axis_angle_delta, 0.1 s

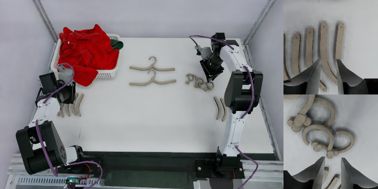R 438 -312 57, 15 7 -99, 48 -88 2, 25. L 312 379 77, 67 -6 -74, -13 -99 -3, 25. Camera -156 15 947, 48 2 -87, 3 -100 -1

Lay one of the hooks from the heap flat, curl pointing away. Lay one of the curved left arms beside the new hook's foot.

right position: -0.1 0.4 -0.1; rotation: 0.74 0.43 0.51 1.0; gripper: 2.4
left position: -0.1 -1.1 -1.4; rotation: -0.47 0.31 -0.82 3.0; gripper: 2.4
